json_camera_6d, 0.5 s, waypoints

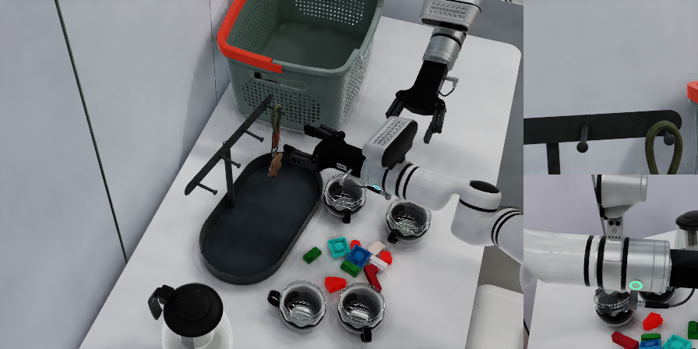R 258 -77 1233, -41 88 -24, -86 -28 43, 58. L 69 -58 1230, -77 -33 54, 62 -60 51, 48. Camera 1060, 0 -64 -77
{"right": {"position": [0.258, -0.077, 1.233], "rotation": [-0.314, -0.381, -0.870, -0.857, -0.281, 0.432], "gripper": 0.058}, "left": {"position": [0.069, -0.058, 1.230], "rotation": [-0.157, -0.726, -0.669, 0.616, -0.602, 0.508], "gripper": 0.048}}

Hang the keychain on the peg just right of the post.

{"right": {"position": [0.258, -0.076, 1.233], "rotation": [-0.315, -0.381, -0.869, -0.856, -0.280, 0.434], "gripper": 0.058}, "left": {"position": [0.040, -0.077, 1.248], "rotation": [-0.186, -0.736, -0.651, 0.615, -0.604, 0.507], "gripper": 0.048}}
